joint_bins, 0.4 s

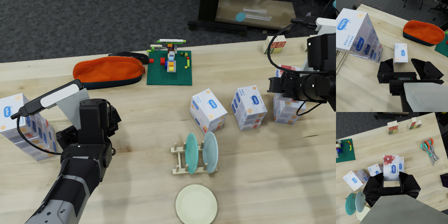R joints -2 85 73 -45 7 10, 391 -286 167, 53 -14 -83, -24 -97 1, 55. L joints -6 81 43 -7 -23 -22, 388 283 97, 68 33 -65, 44 -90 0, 80. Camera 19 90 768, 49 -5 -87, -11 -99 0

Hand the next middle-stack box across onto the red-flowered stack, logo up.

104 133 108 156 112 106 114 132 155 123 164 132 132 221
